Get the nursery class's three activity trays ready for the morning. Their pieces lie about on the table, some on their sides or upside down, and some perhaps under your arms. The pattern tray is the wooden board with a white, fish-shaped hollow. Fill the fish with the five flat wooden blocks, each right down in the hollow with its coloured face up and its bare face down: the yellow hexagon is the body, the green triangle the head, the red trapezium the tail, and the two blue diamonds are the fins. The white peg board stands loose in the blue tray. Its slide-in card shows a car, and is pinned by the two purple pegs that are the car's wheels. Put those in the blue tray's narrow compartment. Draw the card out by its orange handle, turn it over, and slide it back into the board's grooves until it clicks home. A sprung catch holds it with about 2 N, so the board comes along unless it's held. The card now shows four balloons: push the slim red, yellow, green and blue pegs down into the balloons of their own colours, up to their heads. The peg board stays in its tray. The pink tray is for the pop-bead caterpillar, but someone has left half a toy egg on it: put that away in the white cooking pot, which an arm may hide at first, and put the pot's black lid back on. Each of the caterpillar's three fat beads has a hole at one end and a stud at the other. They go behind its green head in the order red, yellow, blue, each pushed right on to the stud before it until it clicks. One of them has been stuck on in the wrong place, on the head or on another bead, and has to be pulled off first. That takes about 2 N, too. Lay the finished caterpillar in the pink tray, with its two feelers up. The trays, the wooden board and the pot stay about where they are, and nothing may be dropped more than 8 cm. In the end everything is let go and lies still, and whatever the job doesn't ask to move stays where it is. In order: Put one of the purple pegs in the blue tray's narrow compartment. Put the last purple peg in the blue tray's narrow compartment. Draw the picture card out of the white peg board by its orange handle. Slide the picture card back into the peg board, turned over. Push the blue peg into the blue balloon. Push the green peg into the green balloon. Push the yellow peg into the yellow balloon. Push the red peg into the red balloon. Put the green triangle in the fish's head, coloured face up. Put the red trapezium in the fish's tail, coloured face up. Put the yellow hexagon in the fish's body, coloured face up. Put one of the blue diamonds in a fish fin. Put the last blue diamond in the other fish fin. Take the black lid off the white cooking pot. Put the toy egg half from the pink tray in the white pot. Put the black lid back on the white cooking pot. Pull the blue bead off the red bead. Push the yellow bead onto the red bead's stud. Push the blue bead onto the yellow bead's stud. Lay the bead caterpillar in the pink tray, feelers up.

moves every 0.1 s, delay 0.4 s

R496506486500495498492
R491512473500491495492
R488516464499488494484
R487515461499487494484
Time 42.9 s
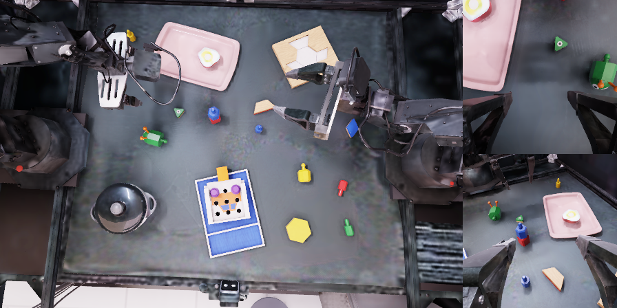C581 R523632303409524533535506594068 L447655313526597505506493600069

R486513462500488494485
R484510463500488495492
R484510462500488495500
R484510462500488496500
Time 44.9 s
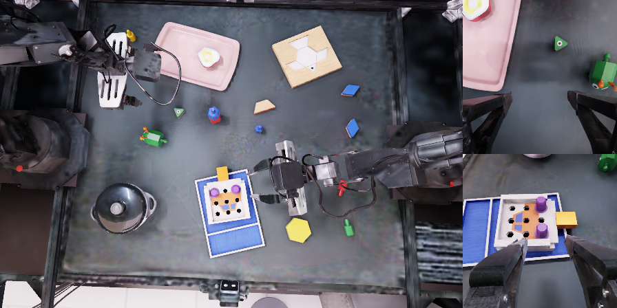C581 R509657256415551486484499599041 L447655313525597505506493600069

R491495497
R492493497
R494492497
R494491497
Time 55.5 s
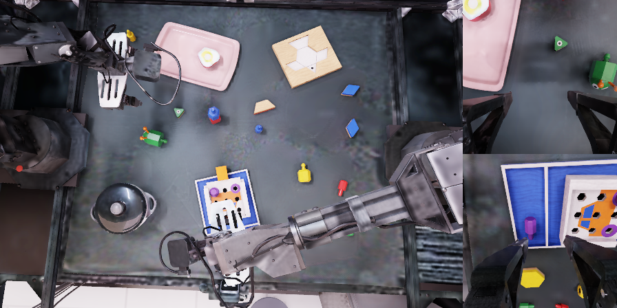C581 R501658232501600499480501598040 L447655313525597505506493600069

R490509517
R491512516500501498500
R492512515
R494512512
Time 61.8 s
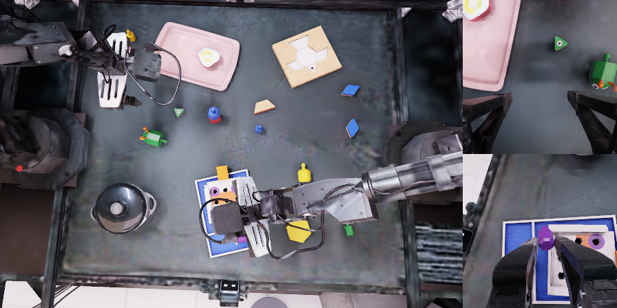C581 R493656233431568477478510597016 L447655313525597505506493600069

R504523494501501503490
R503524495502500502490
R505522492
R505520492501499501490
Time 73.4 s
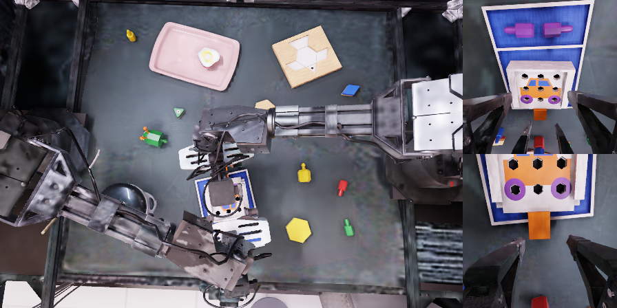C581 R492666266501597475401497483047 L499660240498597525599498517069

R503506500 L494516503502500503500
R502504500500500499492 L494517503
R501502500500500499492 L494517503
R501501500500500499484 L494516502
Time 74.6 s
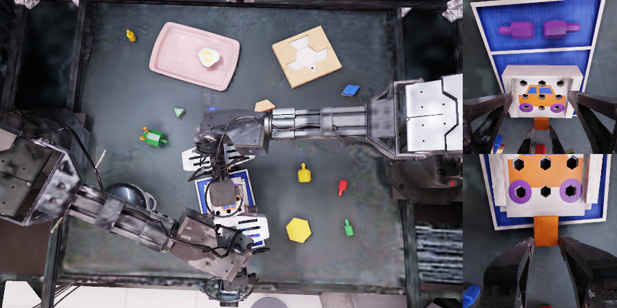C581 R494670266505597475401500483026 L499665241498597525599498516069

L497505501
L498504501
L498503500
L499503500
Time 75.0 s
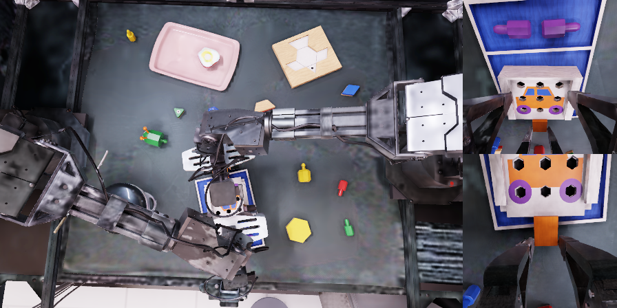C581 R494670266505597475401500483026 L498667242497597526599499516069

L498503500
L498503500
L498503500
L498503499
L498503499
L498503499
L498504499
L498503500
L498503500
L497506500
L496508500
R499499504 L496508500
R498499508 L496508499
R498499509 L496508500
R497499510 L496508499
R496499512 L497508500
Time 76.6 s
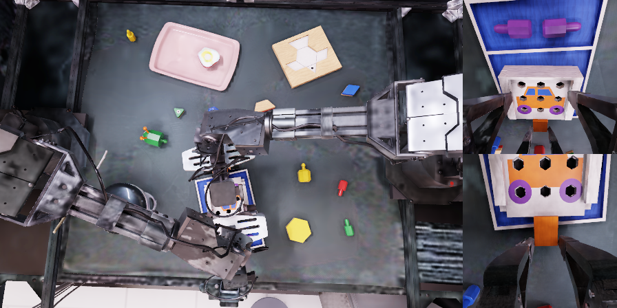C581 R494670266504597475401500483026 L498667242498596526599498516069

R497500514 L496508500
R496500515 L496508499
R496500516 L496508500
R496500517 L496508499
R496500517 L496508500
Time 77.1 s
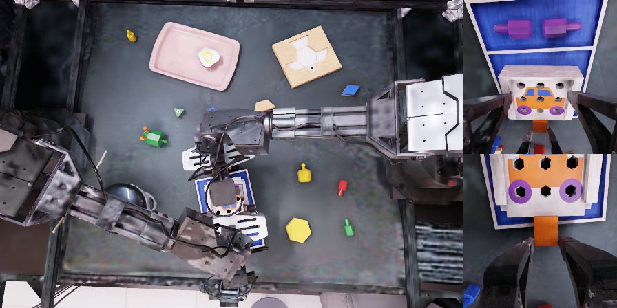C581 R494669266505597475402500483026 L498667242498596526599498516069

R497501515 L496508499
R497501515 L496508499
R497501515 L496508498
R497500515 L495508499
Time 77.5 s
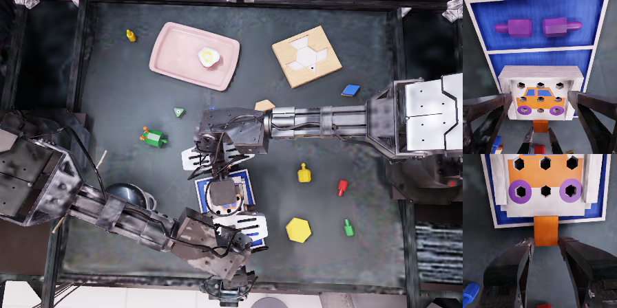C581 R493669266505597474402500482026 L498667242498596526599498516069

R497500514 L496508499
R497500514 L496509498
R499502508 L496508498
L496508498
R500502499 L496508498
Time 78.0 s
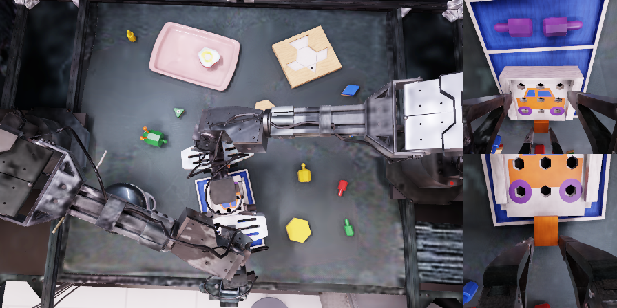C581 R493669267505597474402500481026 L498667242498596527599497516069

R500502499 L496508498
R500501498 L495508498
L495508498
R501501497 L496507498
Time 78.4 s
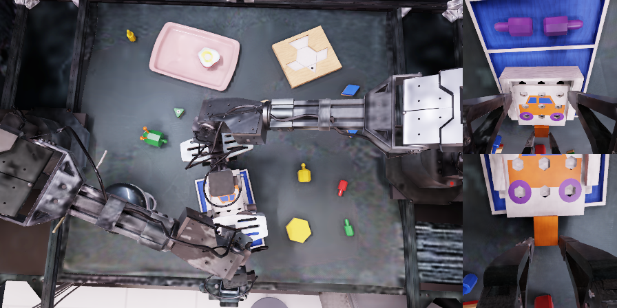C581 R492669271504597474401500483026 L498667242498596527599497516069

R501501495 L496508498
R501501495 L496508498
R501501495 L495508498
R501500495 L495508498
R501500496 L496508498
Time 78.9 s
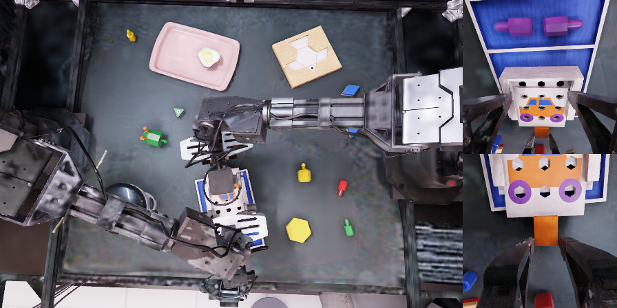C581 R492669272504597475401500483026 L498667242498596527599497516069

R501501496 L496508498
R501500497 L495508498
R498500510 L496508498
R496501523 L496507498
R494501533 L495508498
R493500539 L495508498
R494498530 L496508498
R495498524 L496508498
R495498518 L495508498
R495497516 L496508498
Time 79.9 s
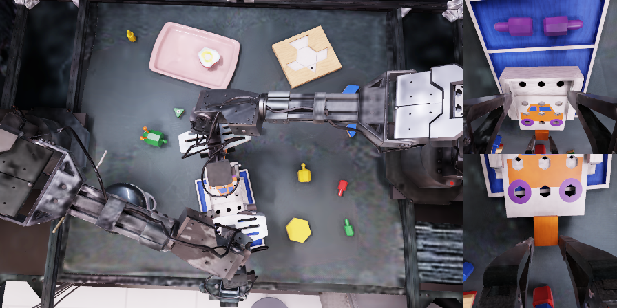C581 R491670277505597475402500483026 L498667242498596527599497516069

R495497516 L495508498
R495496512 L495509498
R496497510 L495508498
R496497508 L495508498
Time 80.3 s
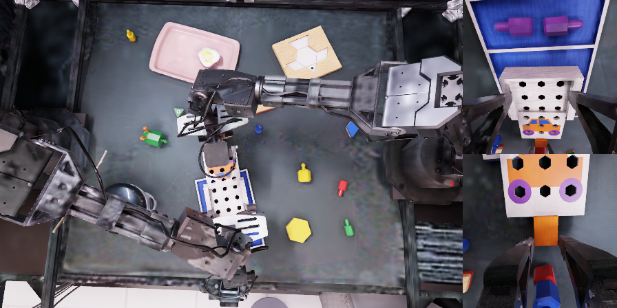C581 R490670285505597475401501483026 L498667242498596527599497516069

R497497507 L496508498
R497493505 L495508498
R498488504 L495508497
R497490503 L496508498
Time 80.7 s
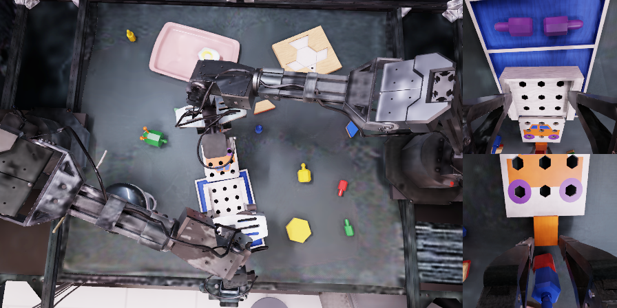C581 R489670289505597475401501484026 L498667242498596527599497516069

R497491503 L495508498
R497493502 L495508498
R498495502 L495508497
R498494502 L496508498
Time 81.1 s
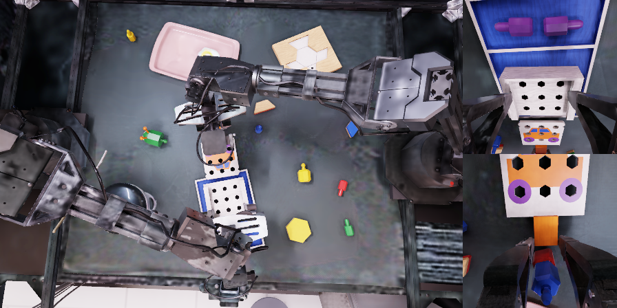C581 R489669291506597475401501483026 L498667242498596527599497516069

R498495502 L496508498
R498495502 L496508498
R498496501 L495508498
R498496500 L496507498
R499498499 L496508498
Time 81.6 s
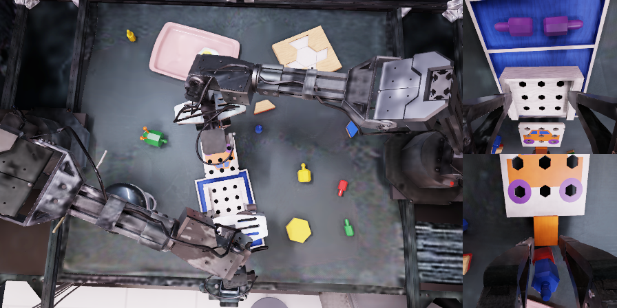C581 R489669291505597475401501483026 L498667242498596527599497516069

R500498499 L496508498
R500498499 L496508498
R499498499 L496507498
L496507498
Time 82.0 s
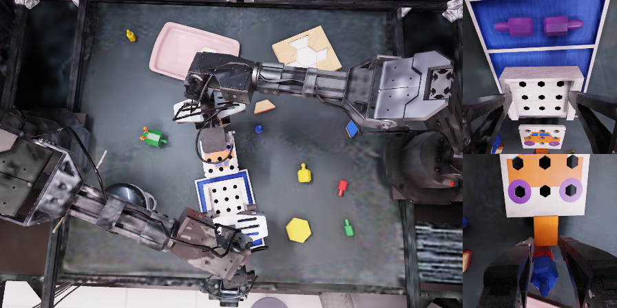C581 R489668291505597475401500483026 L498667242498596527599497516069

L496508498
L496508498
L496508498
L496508498
R513490500500501499490 L497504499
R524481499500502498490 L500499500
R528481499499502497490 L501497500
R533480498501502499490 L500485499498501501500
R539477497502501500490 L501470496497503499500
R532477495505500506490 L501466500495509493492
R523482494507499510490 L503464505493513487492
R513490493509497512490 L503468507492516484484
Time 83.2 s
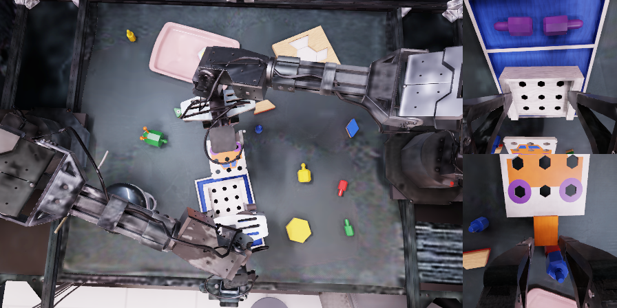C581 R495661290505597475401501484026 L498667242497596527599499516069

R507495490510496513490 L502473510492517484486
R503498489509495513490 L501476511493517483491
R501499490509495513490 L501477511494516483500
R501500492509495513490 L500478510495516482500
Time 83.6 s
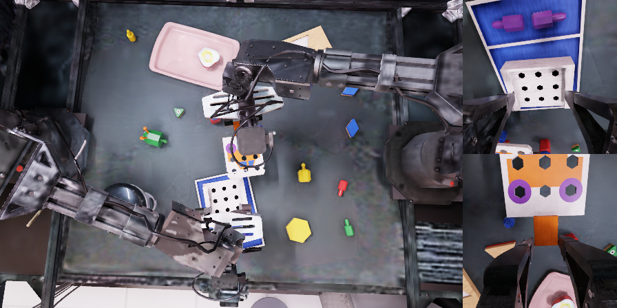C581 R504651290495598481402492484026 L496661243504597523600494506059

R501500492509494513490 L500479510495516482500
R501501490508494513490 L500480509496515482500
R501502492508494513490 L500481510496515482500
R499500491508494513490 L500482510497515482500
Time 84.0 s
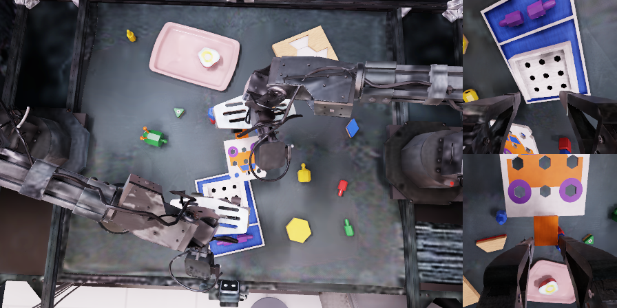C581 R504647287477597492406476478026 L496656247525596513596477486048

R500501491508494513490 L500482511498514481500
R499501491508493514490 L500481511499513480500
R499501491508493514490 L500481510500513480500
R499501491507493513490 L499482510501513480500
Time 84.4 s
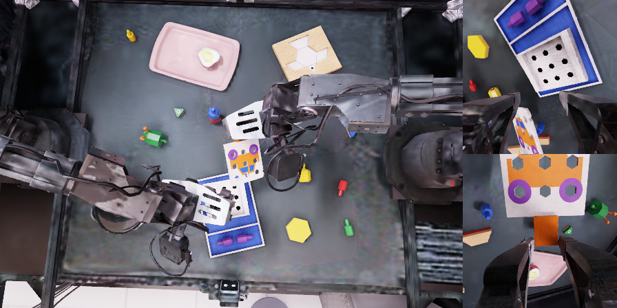C581 R503643285459591499413461469026 L495651250544590502586459469048

R500502490507493513490 L499482510501512480500
R499501490507493513490 L499482511502511479500
R500502490506493513490 L498483512503510479500
R499502489505493514490 L498483511504510479500
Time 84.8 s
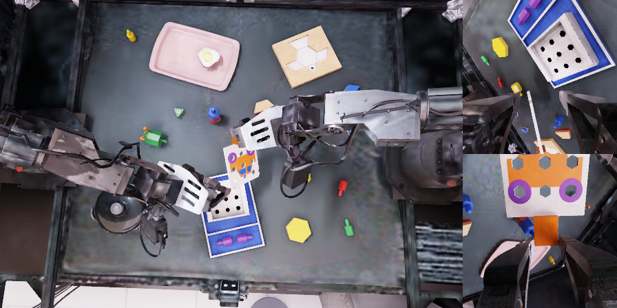C581 R502639283442581504425448459026 L494647254562578492568441456048

R499501490506493514490 L498482511505509479500
R499502488506492513490 L498483512504507479500
R499502488505492513490 L497482514505506479500
R499502488505492514490 L497482515506505479500
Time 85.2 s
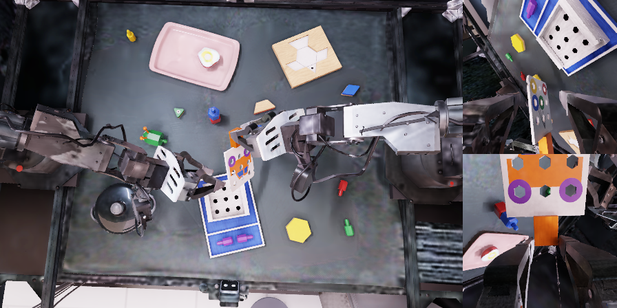C581 R501634281427568506439439449026 L492642258577562484545430445048

R499502490504493514490 L496481515506505479500
R499502490503494513490 L495480516507503479500
R499502489503493512490 L495483517507502481500
R500506491502494508490 L497487512504501486500
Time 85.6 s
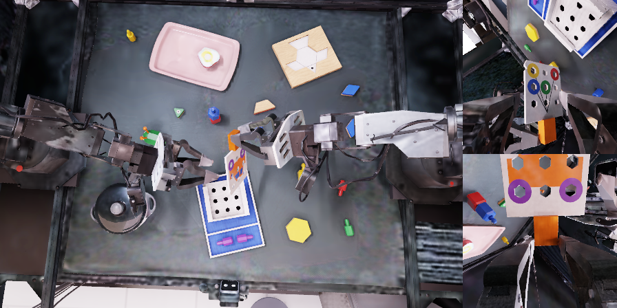C581 R500630278415552503457433439026 L491638262588543479521426436048

R500508491502494508490 L503495506502500493500
R500510491502493509490 L509500500
R500513494501495506490 L509501499
R502518494501496503490 L509498498
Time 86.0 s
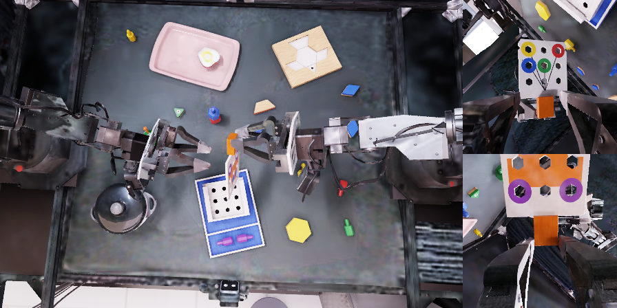C581 R500625275406535499475430433026 L489631268595522478500429430048

R503520494500496501490 L509496497
R504522493500496501490 L509497496
R503522496499496500490 L509497496
R503522495500496500490 L508497497
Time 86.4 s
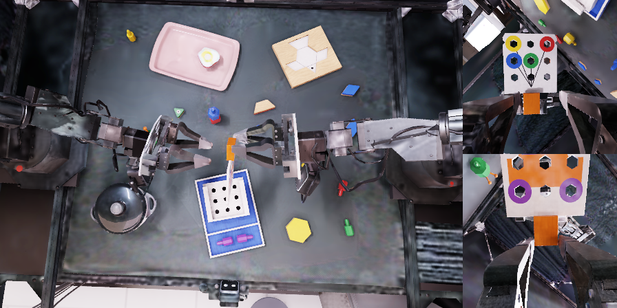C581 R499622272403522493489430430026 L490631269596520479499430429048

R503523495499497500490 L508496496
R504522496499497499490 L508497496
R503521497 L507496496
R502520498499499497490 L506497497
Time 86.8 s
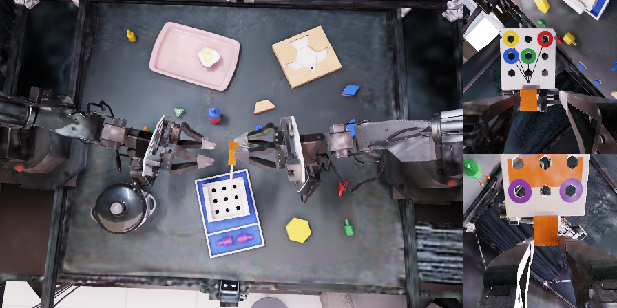C581 R500623270402517489496430429026 L491632269596520479499430429048

R502519499499500497490 L505496498
R502518500499500496490 L505495498
R502519499499499496490 L505496497
R501519499499499496490 L505496497
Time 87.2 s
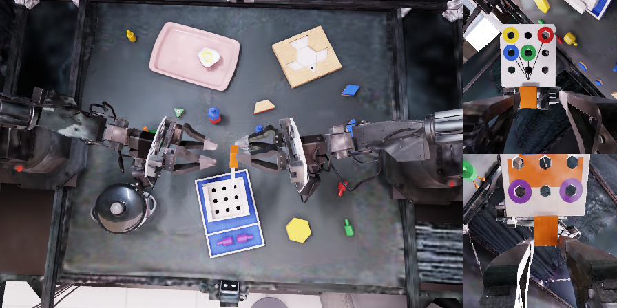C581 R501624269402513486501430428026 L492632269596520479499430429048

R501514499499500497490 L503497498
R501507500 L502498499
R501505500
R501503500
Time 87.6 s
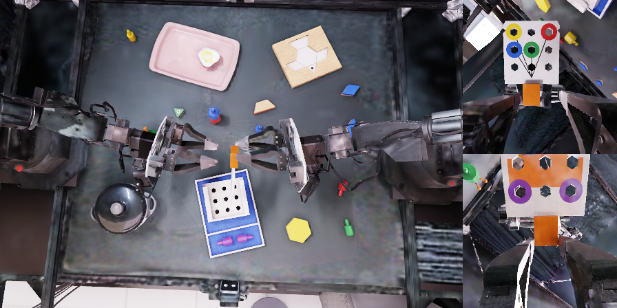C581 R501626269402514486500430428026 L493631268596519479499430429048

hold
hold
hold
hold
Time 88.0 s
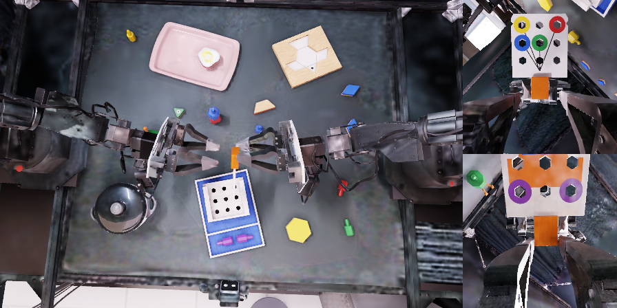C581 R501628269402516486499430429026 L493631268596519478498430429048

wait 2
L506500499
L511502498
L513503497
L512503497
L509503498
L507503498499501501500
L505503498
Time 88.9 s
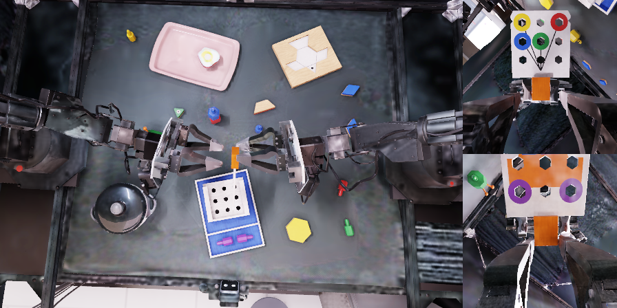C581 R501628269402516486498429429026 L496631268596518479498430429048

L504502499
L505502500
L506502499
L505503499
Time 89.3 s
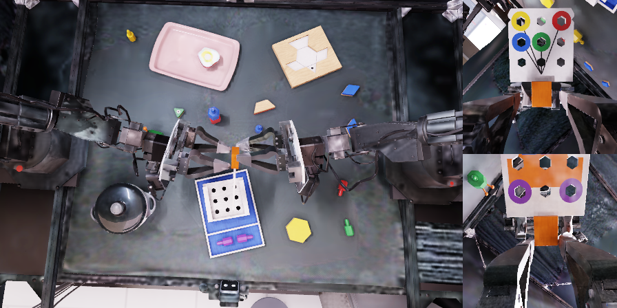C581 R501628269402516486498429429026 L499632267596518478497430429048

L503502498
L501501498
hold
hold
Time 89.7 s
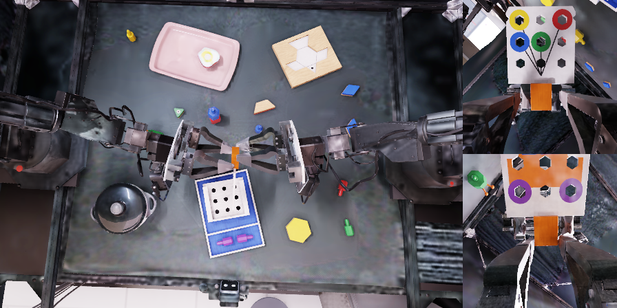C581 R501628269402516486498429429026 L501632267596518478497430429048

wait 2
L500500500499500501492
L500499500500499500492
L500500500500500500484
L500498500501500499484
L499499501500500500484
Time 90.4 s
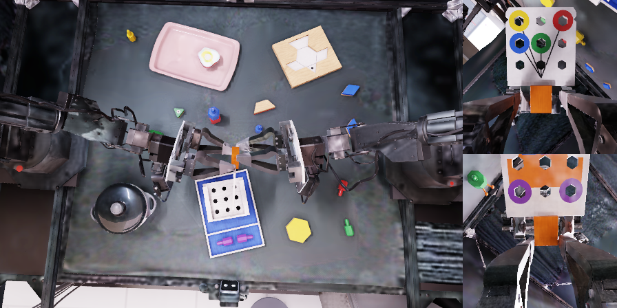C581 R501628269402516486498429429026 L501632266596519478497429429047

L500499500500500500484
L499500500500500500484
L500499501500500500492
L499499500500500500492
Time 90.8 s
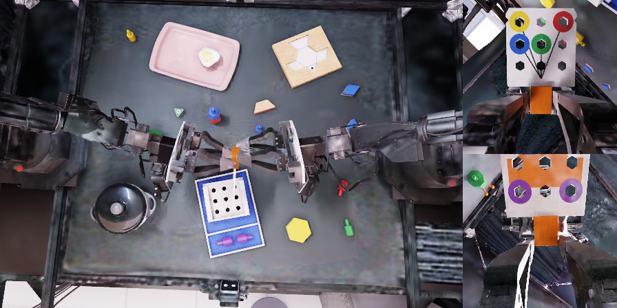C581 R501628269402516486499429429026 L501632266596519478498429429027

L500499501500500500492
hold
hold
hold
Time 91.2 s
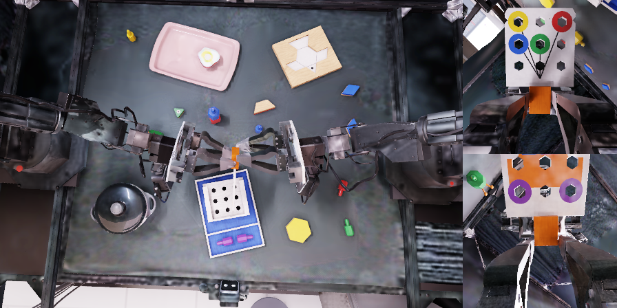C581 R501628269402516486499430429026 L501632266596519478498429429026

R500500500500500499514
R500500501500500500513
R499499500500500500509
hold
hold
